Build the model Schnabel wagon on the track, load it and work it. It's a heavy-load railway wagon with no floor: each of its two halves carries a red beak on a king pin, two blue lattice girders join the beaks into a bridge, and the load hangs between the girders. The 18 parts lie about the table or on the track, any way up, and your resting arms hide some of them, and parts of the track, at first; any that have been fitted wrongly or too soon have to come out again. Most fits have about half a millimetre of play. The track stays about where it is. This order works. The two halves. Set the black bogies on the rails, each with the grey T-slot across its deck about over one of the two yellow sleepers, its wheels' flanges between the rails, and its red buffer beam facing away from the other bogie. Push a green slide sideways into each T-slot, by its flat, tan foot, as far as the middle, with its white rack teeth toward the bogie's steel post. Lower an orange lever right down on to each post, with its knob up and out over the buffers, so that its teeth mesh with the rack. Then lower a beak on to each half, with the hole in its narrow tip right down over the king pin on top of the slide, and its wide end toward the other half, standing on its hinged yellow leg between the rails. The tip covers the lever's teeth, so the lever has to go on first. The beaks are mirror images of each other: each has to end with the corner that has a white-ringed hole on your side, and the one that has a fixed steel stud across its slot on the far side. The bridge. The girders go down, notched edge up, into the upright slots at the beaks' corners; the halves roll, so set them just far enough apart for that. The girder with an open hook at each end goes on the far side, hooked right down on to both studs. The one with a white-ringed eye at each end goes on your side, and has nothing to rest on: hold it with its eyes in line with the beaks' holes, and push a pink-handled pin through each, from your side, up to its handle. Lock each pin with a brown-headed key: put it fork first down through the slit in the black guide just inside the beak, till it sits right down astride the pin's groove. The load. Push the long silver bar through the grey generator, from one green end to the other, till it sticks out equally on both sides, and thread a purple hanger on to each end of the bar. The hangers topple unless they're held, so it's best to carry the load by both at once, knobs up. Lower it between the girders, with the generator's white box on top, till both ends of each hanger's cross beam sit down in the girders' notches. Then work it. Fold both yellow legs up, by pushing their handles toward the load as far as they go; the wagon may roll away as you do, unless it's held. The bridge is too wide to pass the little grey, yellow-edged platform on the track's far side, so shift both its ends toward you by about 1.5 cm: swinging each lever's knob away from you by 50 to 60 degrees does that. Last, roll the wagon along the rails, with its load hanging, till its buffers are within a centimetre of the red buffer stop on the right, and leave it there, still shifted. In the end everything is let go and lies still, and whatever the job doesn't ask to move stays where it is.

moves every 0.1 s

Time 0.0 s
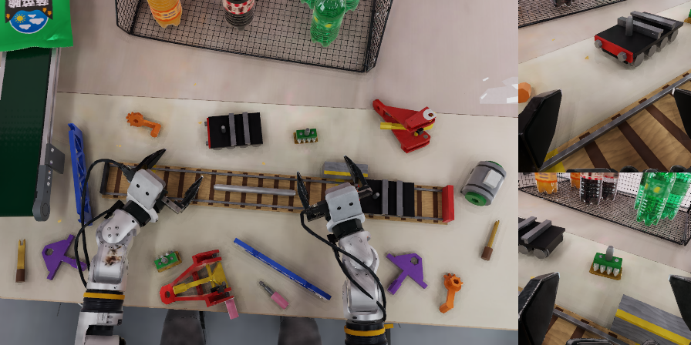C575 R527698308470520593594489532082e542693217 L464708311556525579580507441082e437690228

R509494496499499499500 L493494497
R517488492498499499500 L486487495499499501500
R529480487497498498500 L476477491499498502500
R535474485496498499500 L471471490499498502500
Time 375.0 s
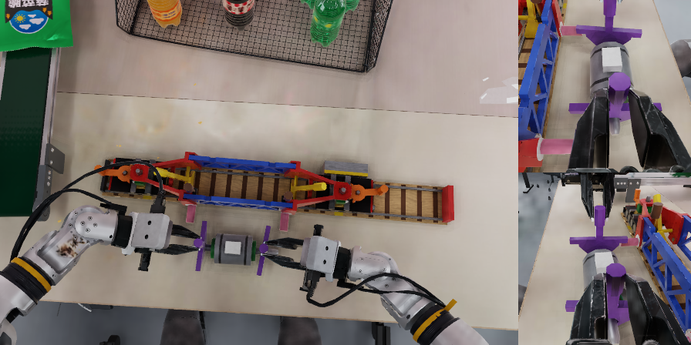C575 R501692270405526519519498598014e571663225 L475694272586550491490500401013e413652239

R499497497498489501490 L500481501
R499493497498495501490 L502470500
R499480497 L503463500
R498469497 L504462499
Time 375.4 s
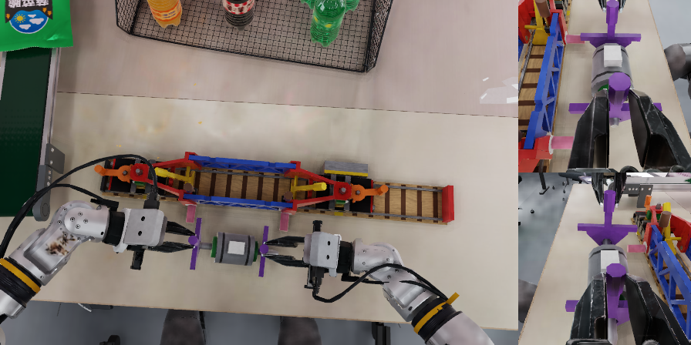C575 R501688270404525510510498599014e571661227 L474685272585552492490500400013e412647238

R498466498 L505461501
R498466497 L504461502
R497465498 L505467511501500497490
R497465498 L505473520501500497490
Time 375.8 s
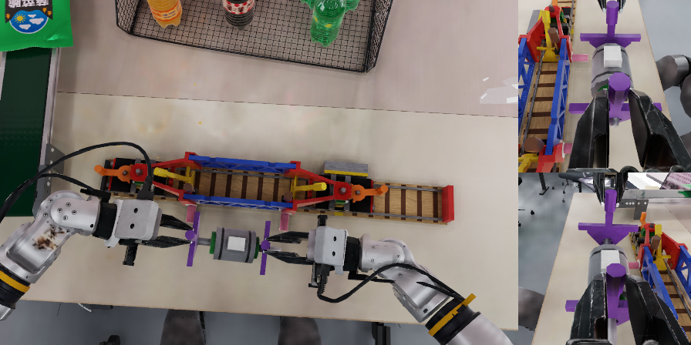C575 R502676270404527511511498599014e572654227 L475674274585552490489500401013e413643238

R498471508 L505484530500499497490
R498476517498498502490 L503492535
R500485527499498502490 L501498537
R502493531 L499499538501497500490
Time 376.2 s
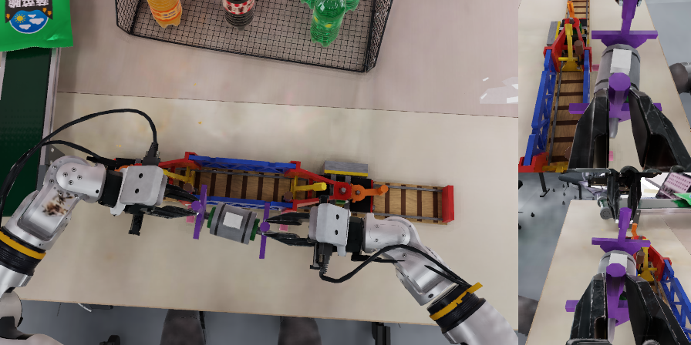C575 R501669277404525510510498599014e571653232 L477671284586549490488500401013e417646247

R503498533498499500490 L499499538501496501490
R504500534 L499499538501496501490
R503501522 L499499527501497501490
R503501519 L499500524
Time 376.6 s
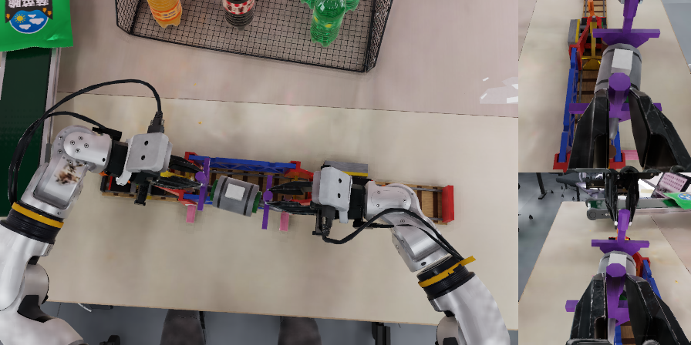C575 R502669287404526510510500600014e568656240 L478671294586550491490499401013e423648254

R502499518500498500490 L499499523
R501497522 L500497525502497500490
R500497513 L500497517
R501497510 L499497509
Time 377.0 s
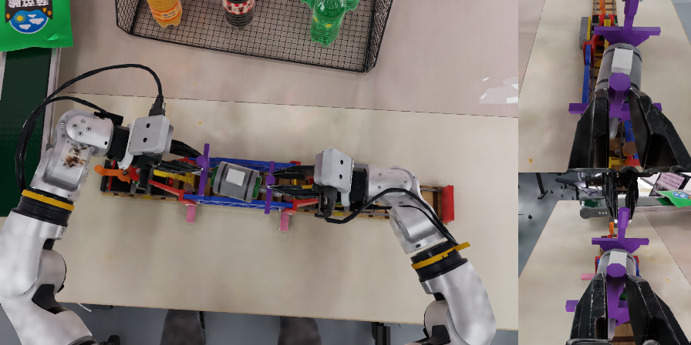C575 R503670293404526509510501599014e565657244 L478672300586550492491499400013e428648258

R500497509500497500490 L500497505
R499496510 L501496503
R500496510 L502496503
R499496508 L502496502
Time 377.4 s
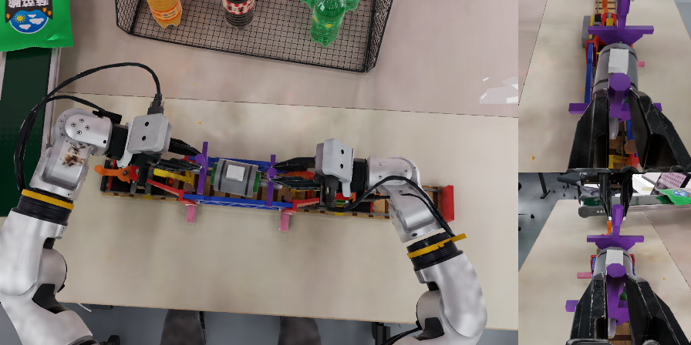C575 R504670297404526508509502600014e563658247 L478672301586550493492499400013e428648258

R499495509 L502497502
R498494508 L501498501e501493501
R498494506 Le501493501
R498494503
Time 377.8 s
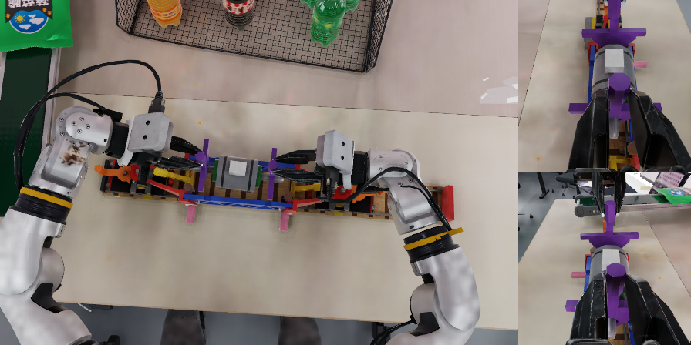C575 R504670299404526508509502600014e561658249 L478671301586551494492501400013e428646259

R497494501
R497493500
R497493499
R497493499
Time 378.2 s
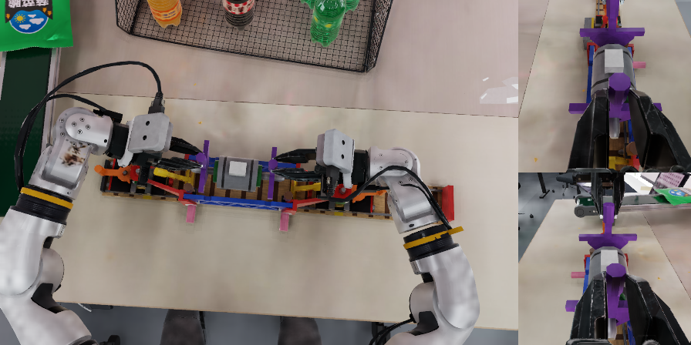C575 R504670299404526508508502600014e561658249 L478671301586550493492500400013e428646258

R497495499
R498497499
R499498499
R499498499
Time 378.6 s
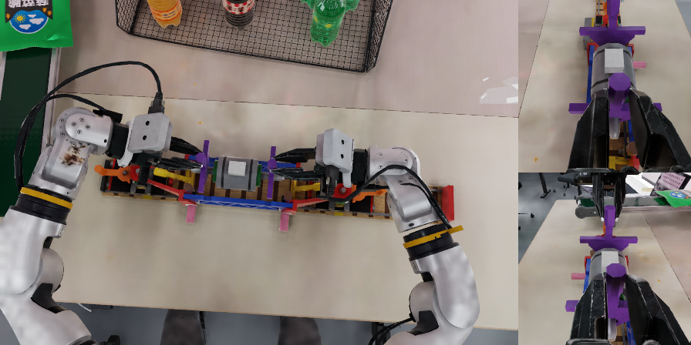C575 R504669299404526507508501600014e561658249 L478671301586550493492500400013e428646258

R499498500
hold
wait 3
R500504500500501499490 L501504499500501499490
R500508500 L503507499
